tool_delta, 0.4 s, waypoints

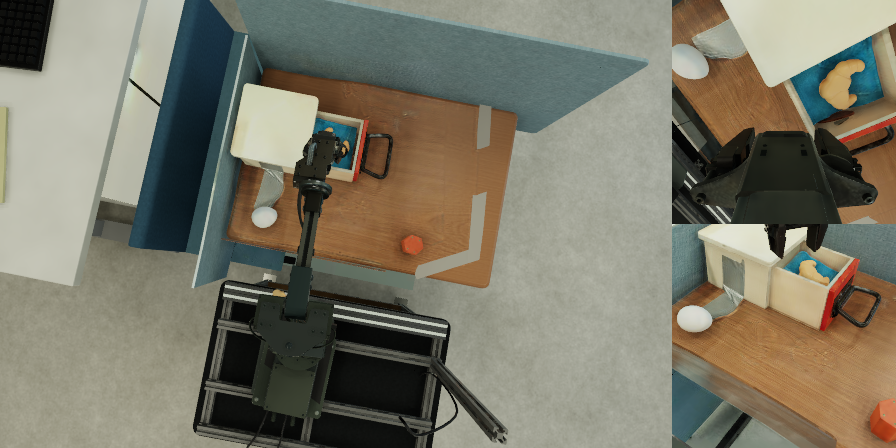R -22 808 160, -1 100 -4, 62 4 78, 55. Camera 959, 0 100 7, 100 0 0

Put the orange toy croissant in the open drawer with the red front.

R486480489497502501501
